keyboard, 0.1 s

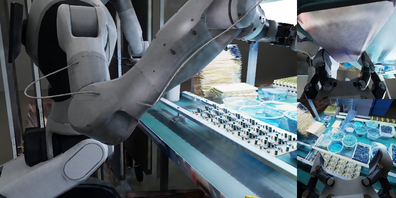R 321 8 679, 74 24 63, 65 0 -76, 126. L -47 294 1320, 1 96 -28, 100 -2 -2, 86. Camera 334, 0 23 97, 100 0 0

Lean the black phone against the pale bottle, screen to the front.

L> d1 r15 s1 i2 e3 l1 x40
